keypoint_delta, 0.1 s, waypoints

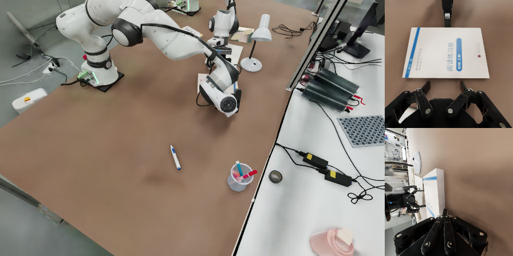R 191 846 850, 3 65 76, -3 76 -65, 0. L 208 859 1058, -2 91 -42, -100 0 5, 88. Camera 862, 5 80 59, 100 -6 0

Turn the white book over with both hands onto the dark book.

R501499499502500500502500500 L500497500494501502503502501
